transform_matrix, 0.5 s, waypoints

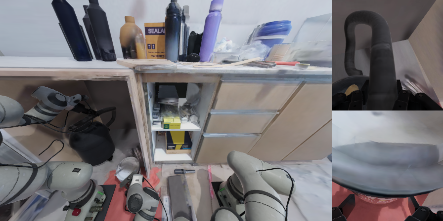R 100 223 56, 54 27 -80, 62 -76 16, 88. L 463 585 469, 46 -39 -80, -35 -91 24, 47. Camera -223 -4 949, 84 -3 -54, -3 -100 2
right matrix: 0.569 0.624 0.536 0.100 0.586 -0.765 0.268 0.223 0.577 0.162 -0.801 0.056; gripper: 0.088
left matrix: 0.816 -0.348 0.461 0.463 -0.168 -0.907 -0.386 0.585 0.552 0.238 -0.799 0.469; gripper: 0.047

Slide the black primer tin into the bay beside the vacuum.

right matrix: 0.532 0.674 0.512 0.115 0.618 -0.723 0.310 0.233 0.579 0.152 -0.801 0.061
left matrix: 0.816 -0.350 0.460 0.463 -0.170 -0.906 -0.388 0.586 0.553 0.238 -0.799 0.469; gripper: 0.007
